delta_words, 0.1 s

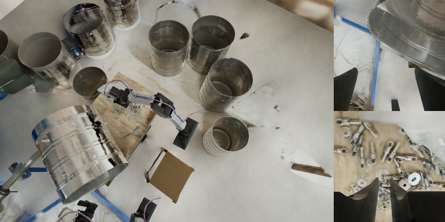R -301 1259 451, -39 91 16, 37 0 93, 17. L -425 1019 -188, -72 56 41, 49 0 87, 87. Camera 1324, 0 95 30, 100 0 0

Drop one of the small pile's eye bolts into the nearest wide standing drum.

R left 19 down 1 near 2 tipaway 1 tipleft 1 close 1
